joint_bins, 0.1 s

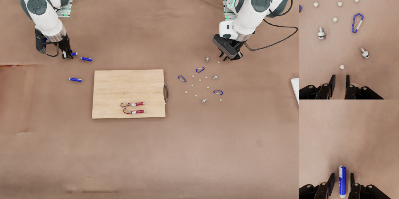R joints -1 4 23 -166 -10 171 109, 301 -376 12, 0 0 -100, -98 -21 0, 34. L joints -17 -1 -10 -169 -16 172 37, 317 381 35, 6 -8 -99, -77 -64 1, 23. Camera 872 23 1030, -32 0 -95, -1 100 0

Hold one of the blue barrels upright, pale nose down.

128 128 128 128 129 128 127 0 128 128 128 128 128 128 128 66
